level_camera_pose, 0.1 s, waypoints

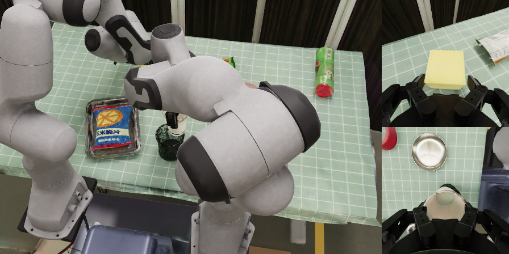R -48 960 723, 3 100 0, -14 0 -99, 65. L -179 1097 1098, 38 76 52, 81 -1 -58, 85. Camera 1155, 0 82 58, 100 0 0
R488740431503600500486500401065 L455774524538576552581499442085

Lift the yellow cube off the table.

R482739429500600500485500401065 L455777526539577551581499441060
